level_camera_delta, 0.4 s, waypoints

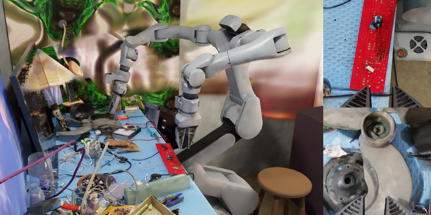R -281 716 1915, -31 94 -12, -39 -2 92, 26. L 96 686 1405, -6 98 16, 93 0 38, 27. Camera 817, 0 34 94, 100 0 0

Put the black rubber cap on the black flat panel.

R539506340502466492502 L500500500500500500501
